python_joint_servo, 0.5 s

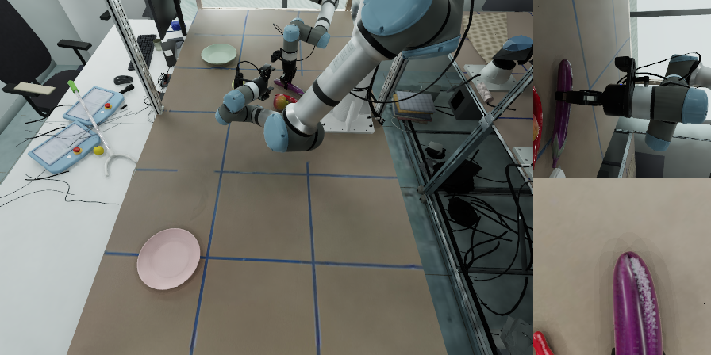R joints 20 -74 110 -83 103 110, 294 -212 25, 0 0 -100, -57 -82 0, 34. L joints -42 -143 -50 -229 -149 -126, 376 32 247, -49 -84 -23, -7 -23 97, 88. Camera 369 1114 1016, 2 -56 -83, -100 -3 0
right.servo_j([0.354, -1.293, 1.924, -1.452, 1.799, 1.921])
right.gripper.move(0.034)
left.servo_j([-0.724, -2.496, -0.865, -3.997, -2.606, -2.207])
left.gripper.move(0.088)

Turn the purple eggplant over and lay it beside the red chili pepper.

right.servo_j([0.352, -1.292, 1.915, -1.445, 1.797, 1.923])
right.gripper.move(0.052)
